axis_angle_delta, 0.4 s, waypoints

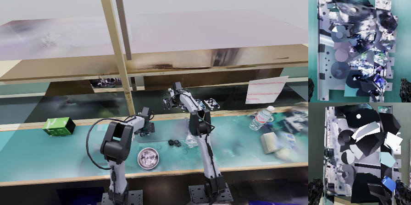R 602 -122 66, 44 15 -88, 26 -97 -4, 78. L 398 107 31, 34 2 -94, 5 -100 0, 93. Camera -118 49 854, 69 -3 -72, -6 -100 -3

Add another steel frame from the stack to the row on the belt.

right position: 0.8 -0.9 -0.6; rotation: -0.66 -0.42 -0.63 2.4; gripper: 3.7
left position: -3.7 4.2 7.0; rotation: -0.03 0.27 0.96 0.8; gripper: 9.4
